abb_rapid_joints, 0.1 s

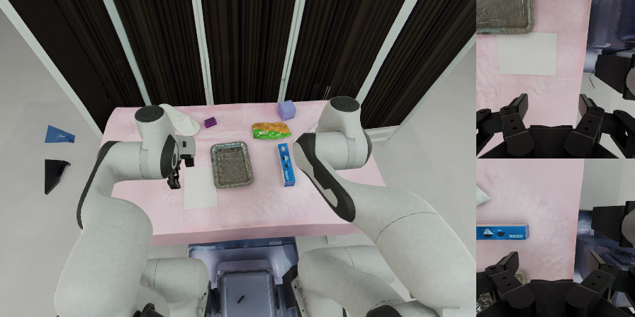R joints 1 -41 1 -154 0 112 44, 324 -243 312, -1 -1 -100, -100 -3 1, 85. L joints 0 -40 -2 -154 -1 114 39, 333 235 307, 1 0 -100, -100 -7 -1, 64. Camera -104 45 1101, 53 -3 -85, -6 -100 -1
T_ROB_R: MoveAbsJ [0.5,-41.5,1.0,-154.2,0.2,112.2,44.2], vmax, fine, tool0;
T_ROB_R: g_MoveTo 85.0;
T_ROB_L: MoveAbsJ [-0.5,-40.3,-2.1,-154.1,-1.1,114.3,39.1], vmax, fine, tool0;
T_ROB_L: g_MoveTo 63.8;

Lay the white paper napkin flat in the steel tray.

T_ROB_L: MoveAbsJ [2.2,-31.9,-6.2,-154.0,-3.5,121.9,25.0], vmax, fine, tool0;
T_ROB_L: g_MoveTo 40.0;
